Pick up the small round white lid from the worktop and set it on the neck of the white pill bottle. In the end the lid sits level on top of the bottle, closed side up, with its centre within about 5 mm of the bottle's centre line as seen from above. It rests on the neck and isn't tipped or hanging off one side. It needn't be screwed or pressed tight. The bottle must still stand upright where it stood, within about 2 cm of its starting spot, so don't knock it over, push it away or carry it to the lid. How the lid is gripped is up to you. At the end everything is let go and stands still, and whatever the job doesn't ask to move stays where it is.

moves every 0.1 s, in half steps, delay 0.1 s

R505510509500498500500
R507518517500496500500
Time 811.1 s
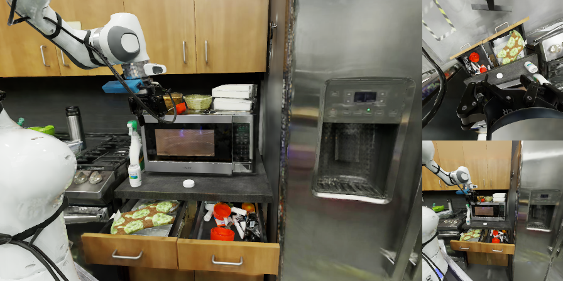C516 R449548446511598514413503550087e405455326

R517538538500492500500
R525554555503488500500
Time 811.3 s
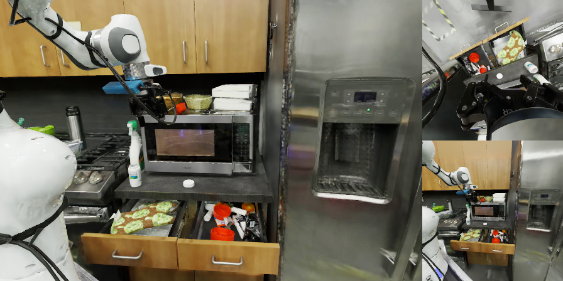C516 R449549447511598514413503550087e406455327

R529558560501486499500
R536564565500484500500
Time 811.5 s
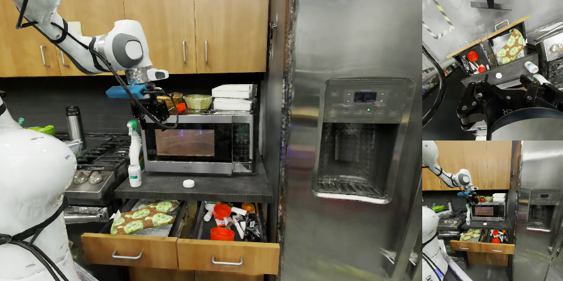C516 R450553450510598515412502548087e408454331

R540564569501482499500
R545566572501482499500
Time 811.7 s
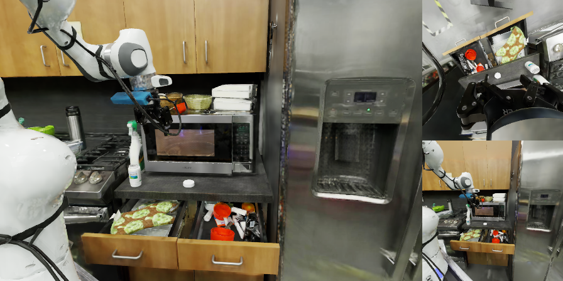C516 R451558454509598515411501545087e411454337

R537550558501486499500
R536552556501484499500
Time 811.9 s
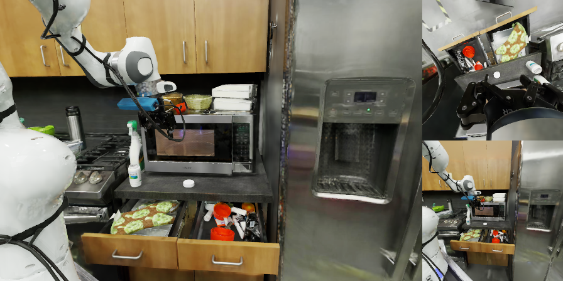C516 R453563458508598516409501541087e414453343

R537554560501482499500
R540562566503480497500
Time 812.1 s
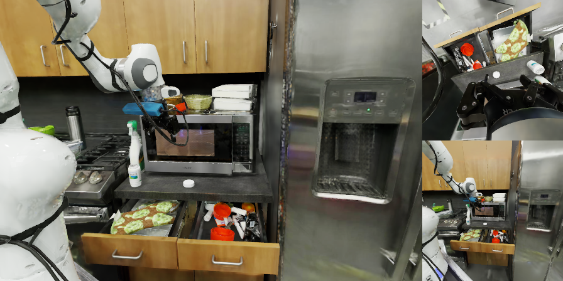C516 R455567461507598516408500539087e417454348

R534548553501484499500
R535554555501482499500
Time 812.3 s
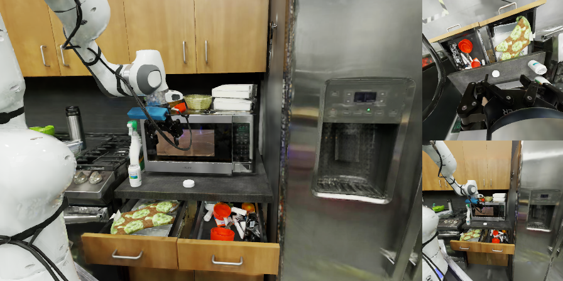C516 R457572465506598517406500535087e420455353

R536558559503480497500
R540566566503478497500
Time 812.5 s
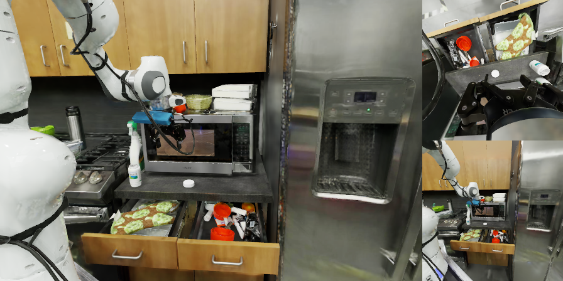C516 R458576468505598517405500531087e423456358

R534552553503484497500
R535558555501484499500
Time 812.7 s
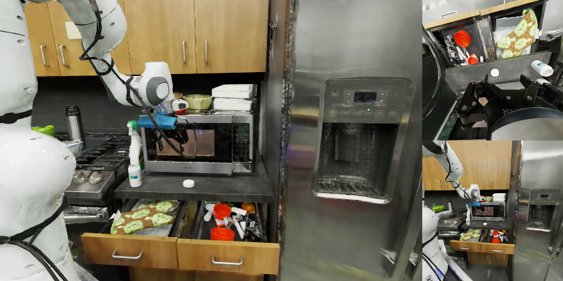C516 R460580471504598518404499527087e425457363

R535560557503482497500
R537568563503480497500
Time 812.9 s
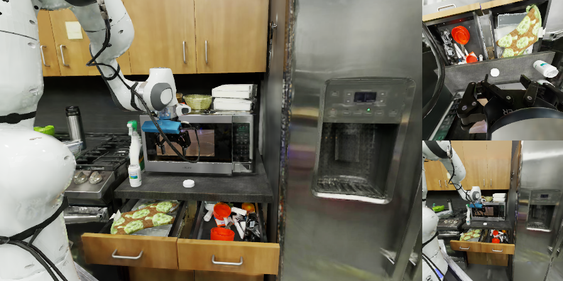C516 R461585474504598518403499524087e428459367

R532554552503484497500
R534560553503486497500
